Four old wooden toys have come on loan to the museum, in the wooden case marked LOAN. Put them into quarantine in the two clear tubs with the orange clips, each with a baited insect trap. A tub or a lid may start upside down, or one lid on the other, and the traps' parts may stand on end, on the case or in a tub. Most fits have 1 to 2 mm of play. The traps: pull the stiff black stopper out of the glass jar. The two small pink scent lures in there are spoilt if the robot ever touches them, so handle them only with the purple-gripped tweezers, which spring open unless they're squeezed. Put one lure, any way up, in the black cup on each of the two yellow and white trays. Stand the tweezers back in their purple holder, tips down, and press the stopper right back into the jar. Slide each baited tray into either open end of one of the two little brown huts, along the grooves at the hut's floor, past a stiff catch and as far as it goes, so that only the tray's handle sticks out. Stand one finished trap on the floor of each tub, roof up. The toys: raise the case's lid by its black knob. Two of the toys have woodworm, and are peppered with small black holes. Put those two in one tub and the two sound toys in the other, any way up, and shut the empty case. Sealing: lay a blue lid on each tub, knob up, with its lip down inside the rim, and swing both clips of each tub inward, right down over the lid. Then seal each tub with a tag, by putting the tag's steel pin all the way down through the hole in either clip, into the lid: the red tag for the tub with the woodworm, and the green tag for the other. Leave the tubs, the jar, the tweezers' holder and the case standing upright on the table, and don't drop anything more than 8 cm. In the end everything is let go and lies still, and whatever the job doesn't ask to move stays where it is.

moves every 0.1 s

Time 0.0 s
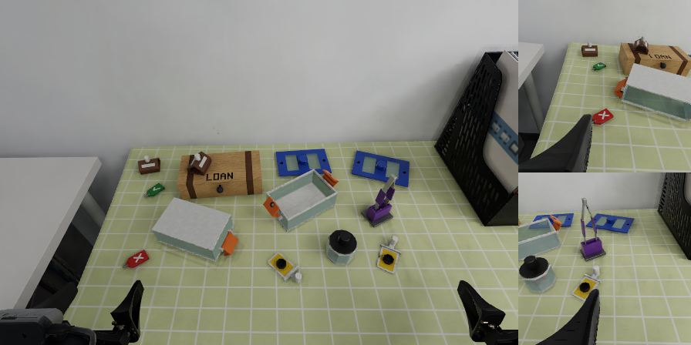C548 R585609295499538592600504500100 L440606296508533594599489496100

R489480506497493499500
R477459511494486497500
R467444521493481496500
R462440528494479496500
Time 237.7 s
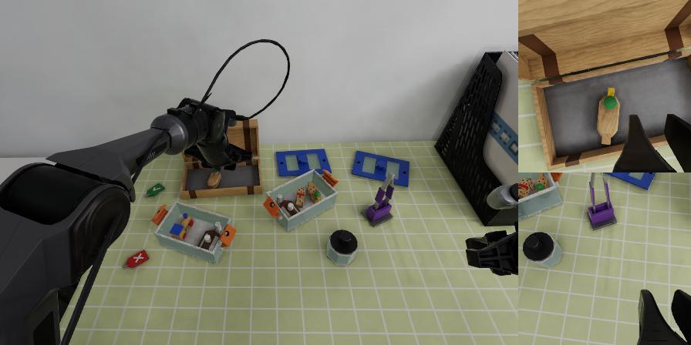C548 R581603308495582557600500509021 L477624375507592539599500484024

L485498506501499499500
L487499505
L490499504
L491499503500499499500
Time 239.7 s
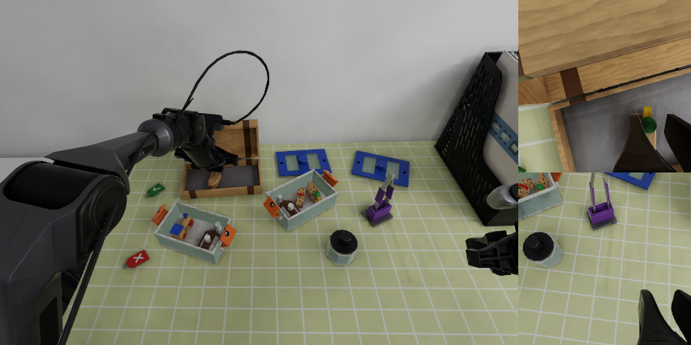C548 R581603308495582557600500509021 L470631380511591539598497478024

L500508503
L500505502
L500501502
L500499502
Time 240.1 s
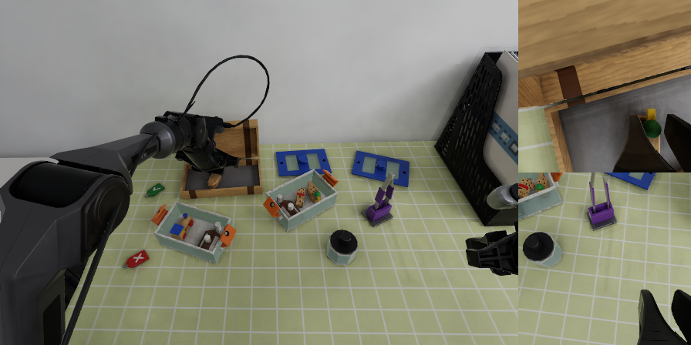C548 R581603308495582557600500509021 L470633380511592539598497478024

hold
hold
L500499501501500500485
L500500501501500500485
L500500501500500500492
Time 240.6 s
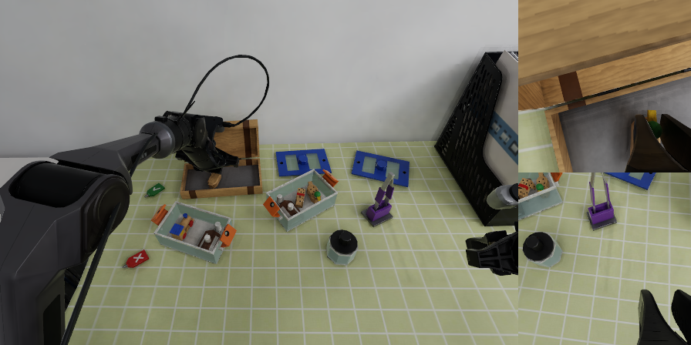C548 R581603308495582557600500509021 L470633381511591540598497478014

L500500500500500500495
L499500499500500500495
L500500499500500500495
L500500499500500500505
hold
L499489499
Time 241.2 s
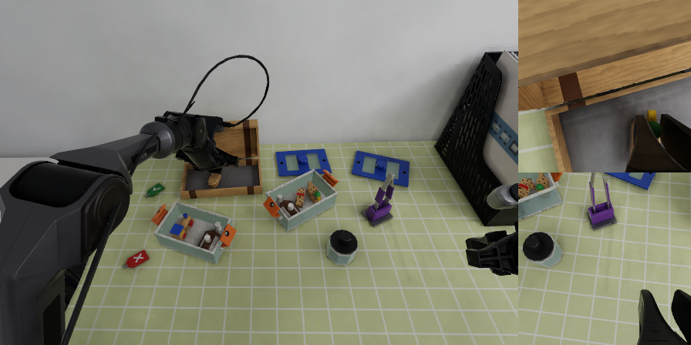C548 R581603308495582557600500509021 L470633381511591540598497478014

L499478498500500501500
L498465495
L498455492
L496462479500502501500
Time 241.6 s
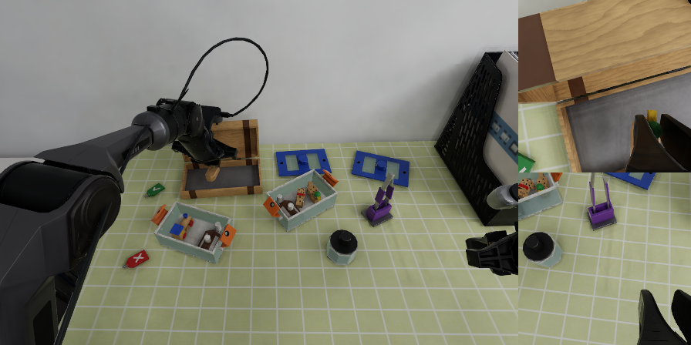C548 R581603308495582557600500509021 L470623379512591540598497478014

L494474466499504501500
L493486461498504501500
L493492459499504501500
L494493460500504500500
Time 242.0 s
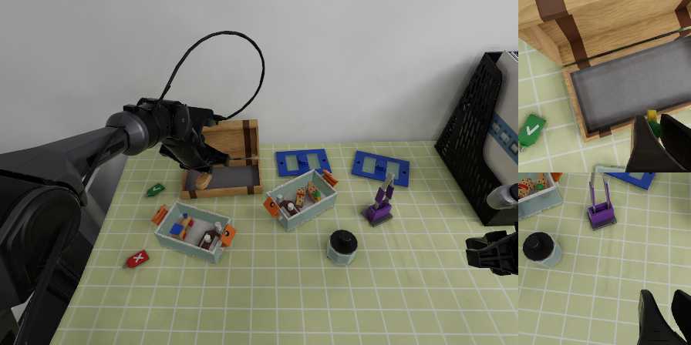C548 R581603308495582557600500509021 L467618366512592537597498474014

L495492463501504500500
L495494462501504500500
L495496464501504500500
L496497467501504500500
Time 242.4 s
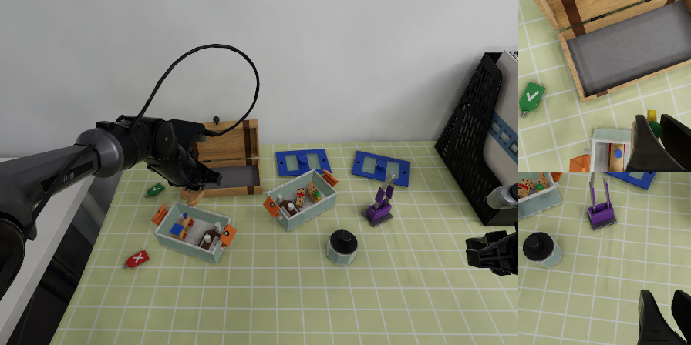C548 R581603308495582557600500509021 L465617354513592537595498470014

L497498475501503500500
L498501481
L499504485501502499500
L500506487
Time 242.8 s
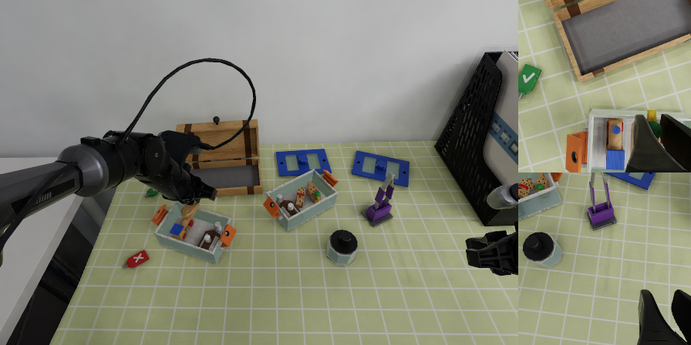C548 R581603308495582557600500509021 L464618347514592537595498468014

L501505489
L500504492
L500503493501501500500
L501503493
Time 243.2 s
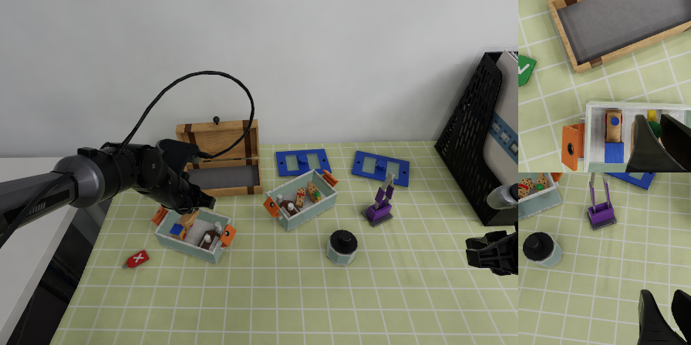C548 R581603308495582557600500509021 L463620344515592537594498467014

L501503493
L501502494
L501500496
L502499498
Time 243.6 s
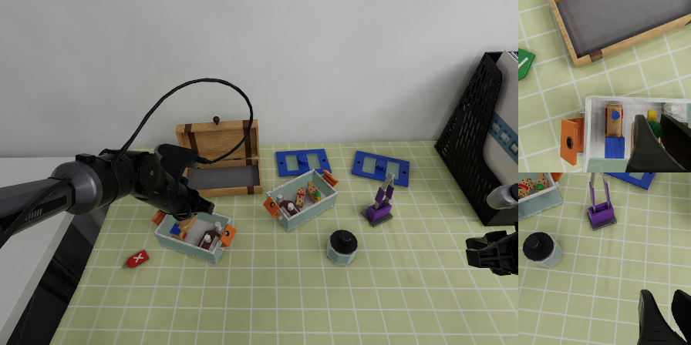C548 R581603308495582557600500509021 L463621342515592537594498467014

L502498499
L502498499
L502498499
L502499499
L502499499
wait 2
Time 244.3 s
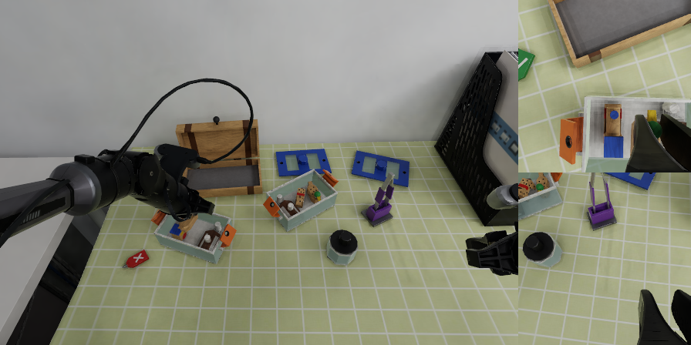C548 R581603308495582557600500509021 L463621342515592537594498467014

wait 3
L501502500500501500500
L503504501499502500500
L503504501
L502504500
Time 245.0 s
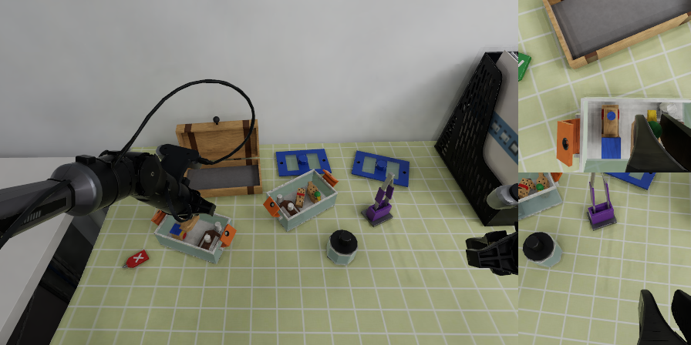C548 R581603308495582557600500509021 L464621342516591537594498465014

L501503501
L500503501
L500503501
L500503501
L500502501
hold
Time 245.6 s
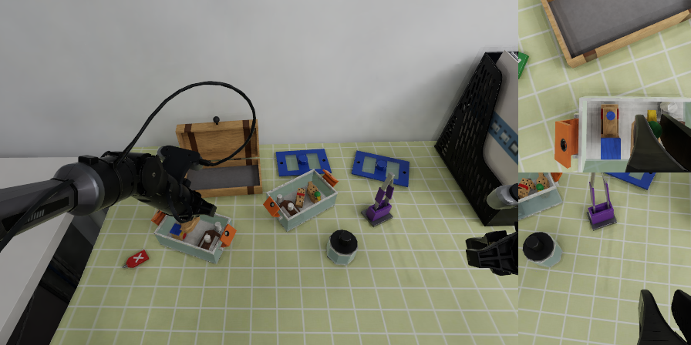C548 R581603308495582557600500509021 L464622342516592536594498465014

hold
hold
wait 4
L499500500500499501500
L498501501500498501500
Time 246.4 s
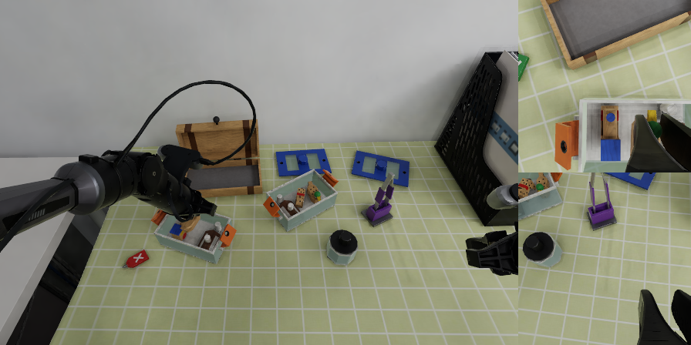C548 R581603308495582557600500509021 L464622342516592537594498465014

L498504501
L498506501
L499508501
L499509501
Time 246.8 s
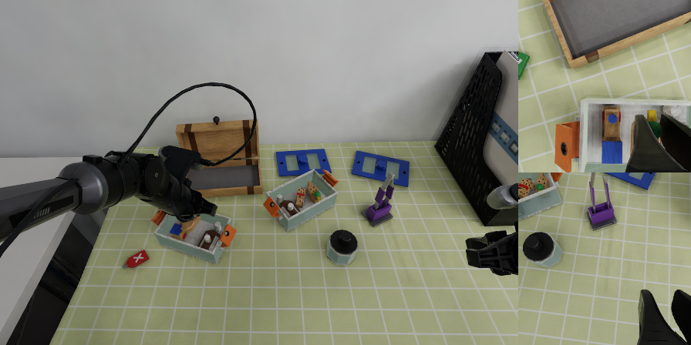C548 R581603308495582557600500509021 L464623343515592537594498466014

L499511500
L499512499
L499512498
L500509498
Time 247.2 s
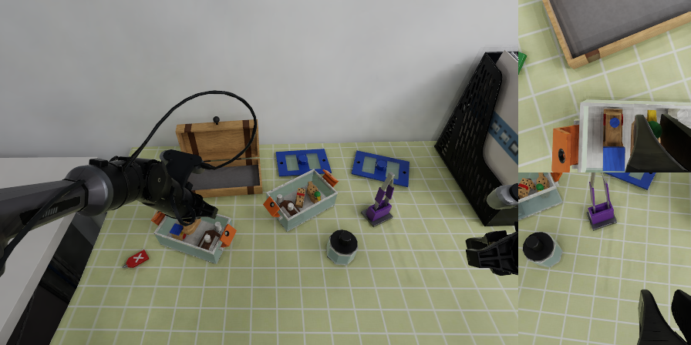C548 R581603308495582557600500509021 L464626343515592537594498467014

L500509498
L500510498
L499511498
L500512498
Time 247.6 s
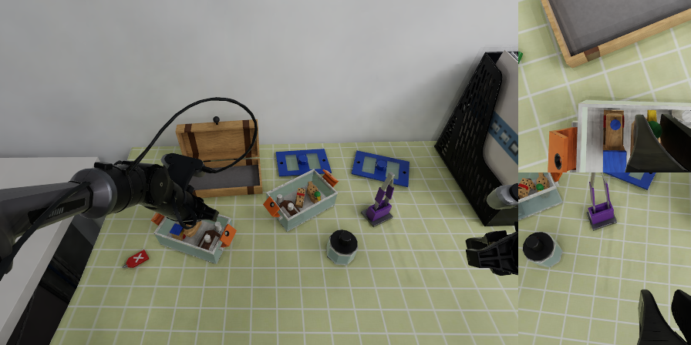C548 R581603308495582557600500509021 L464628343514592537594499467014

L500512498
L500512498
L500512498
L500509497
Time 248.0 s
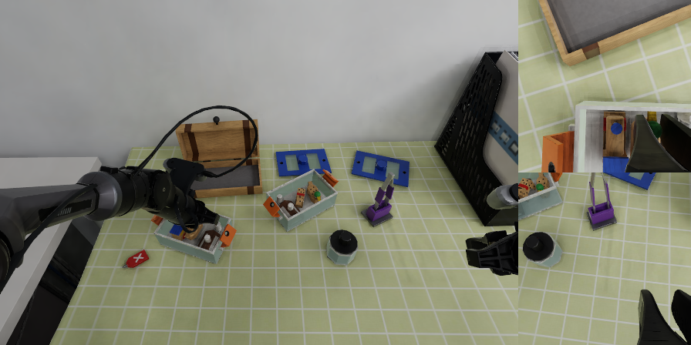C548 R581603308495582557600500509021 L464631343514592537594499467014

L500508497
L500508497
L500506498
L500505498
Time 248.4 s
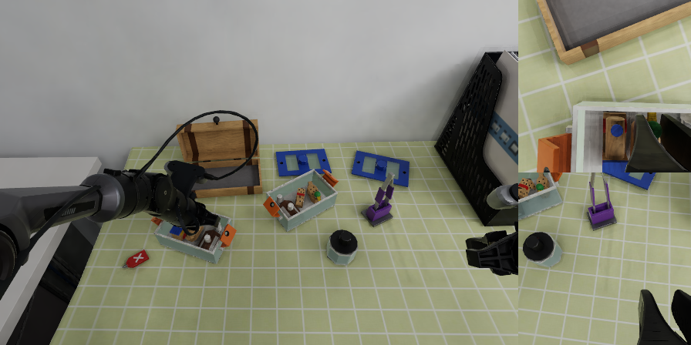C548 R581603308495582557600500509021 L464633343514592537594499467014

L500503497
L500503497
L499503497
L499503498
L500502498
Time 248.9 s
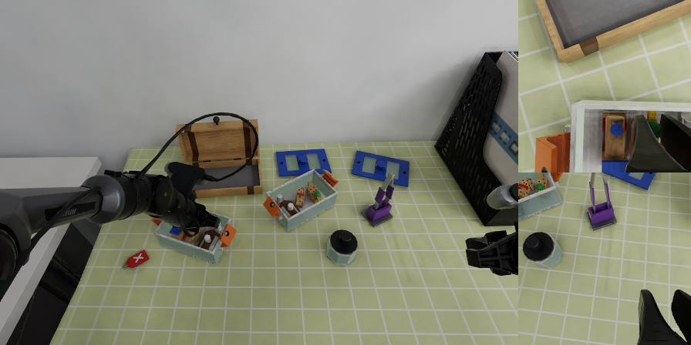C548 R581603308495582557600500509021 L464633343514592537594499467014

hold
hold
hold
hold
hold
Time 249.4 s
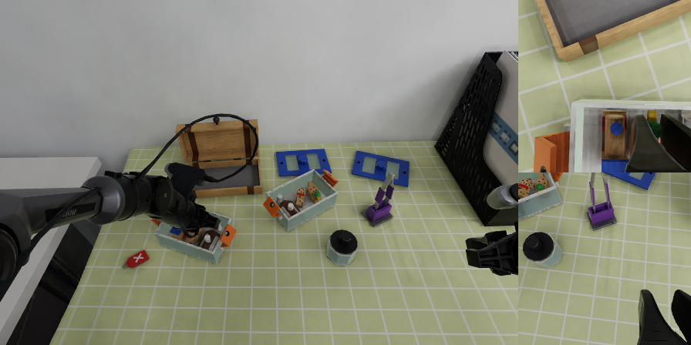C548 R581603308495582557600500509021 L464634343514592537594499467014

L500500500500500500514
L500500500500500500507
hold
hold
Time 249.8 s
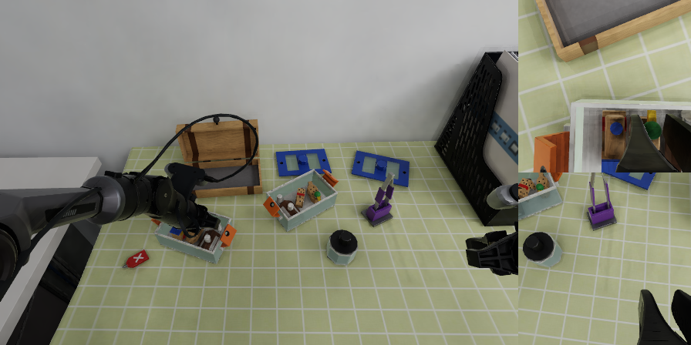C548 R581603308495582557600500509021 L464634343514592537594499466021

hold
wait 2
L498483497
L495466493
L496453496501498500500
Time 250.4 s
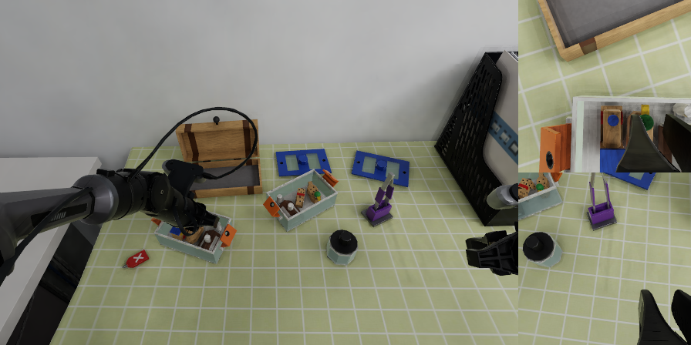C548 R581603308495582557600500509021 L464628341515592537594498466021

L497447503502497500500
L500456519504494500500
L502467530506492499500
L503476534507491499500
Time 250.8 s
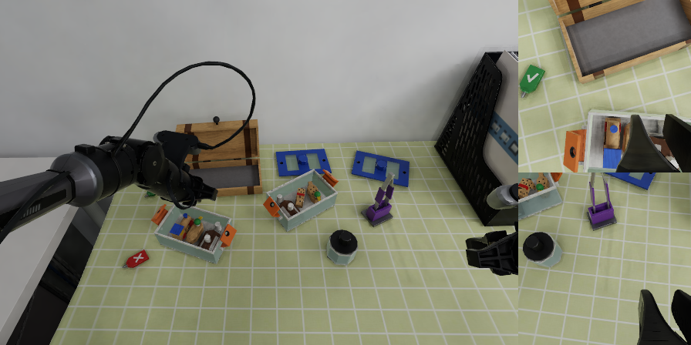C548 R581603308495582557600500509021 L465615348514589544596499472021

L505482536506491499509
L506483538506491500509
L506483538506491500506
L505483538507491500500
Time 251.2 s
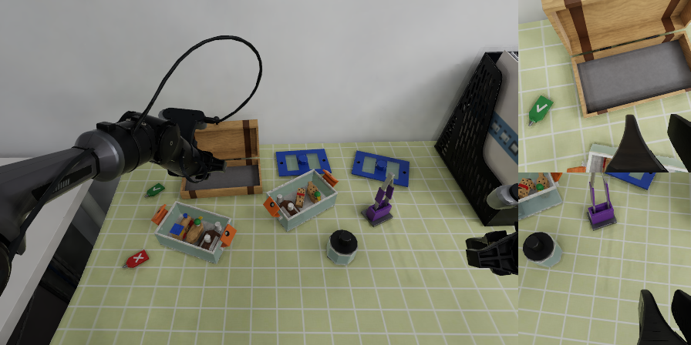C548 R581603308495582557600500509021 L467610361510585552598500481030

L505482539507490499500
L504483537507491499500
L504482538507490499507
L504482538507490500507
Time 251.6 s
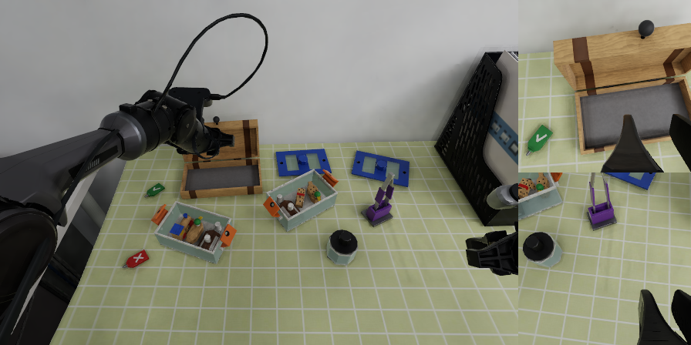C548 R581603308495582557600500509021 L470605374506580560600499491035

L504483535506491500500
L502487524504493500500
L500489520504494500500
L500490518503495500500
